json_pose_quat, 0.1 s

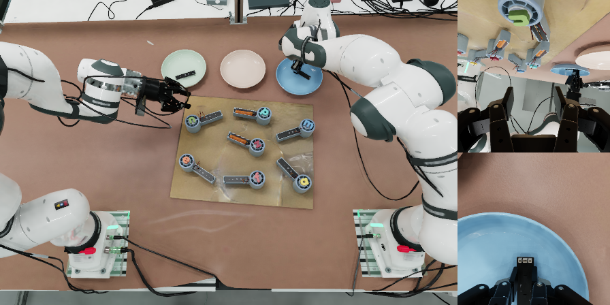R 680 -256 15, 1 1 -100, 81 -59 0, 20. L 451 195 162, -3 -86 -50, 99 5 -14, 54. Camera -68 26 1037, 34 2 -94, -1 -100 -3
{"right": {"position": [0.680, -0.256, 0.015], "rotation": [0.002, -0.890, -0.455, -0.004], "gripper": 0.020}, "left": {"position": [0.451, 0.195, 0.162], "rotation": [0.315, 0.571, 0.652, -0.386], "gripper": 0.054}}

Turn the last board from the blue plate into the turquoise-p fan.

{"right": {"position": [0.675, -0.255, 0.028], "rotation": [0.009, -0.890, -0.455, -0.007], "gripper": 0.000}}
